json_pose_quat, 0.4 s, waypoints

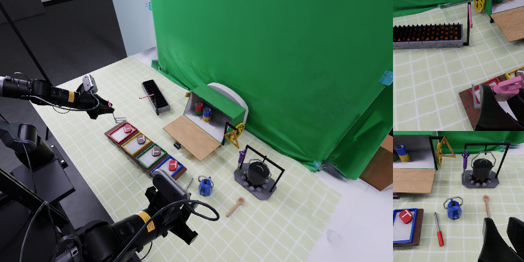R 251 -289 218, 83 2 -56, 3 -100 1, 20. L 285 221 153, 75 -17 -64, -27 -96 -6, 22. Camera 125 -444 698, 45 48 -75, 74 -68 0
{"right": {"position": [0.251, -0.289, 0.218], "rotation": [0.005, -0.883, -0.017, -0.469], "gripper": 0.020}, "left": {"position": [0.285, 0.221, 0.153], "rotation": [0.031, 0.894, -0.137, 0.425], "gripper": 0.022}}

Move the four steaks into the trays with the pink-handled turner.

{"right": {"position": [0.252, -0.289, 0.215], "rotation": [0.004, -0.886, -0.017, -0.463]}, "left": {"position": [0.363, 0.219, 0.132], "rotation": [0.037, 0.902, -0.129, 0.410], "gripper": 0.000}}
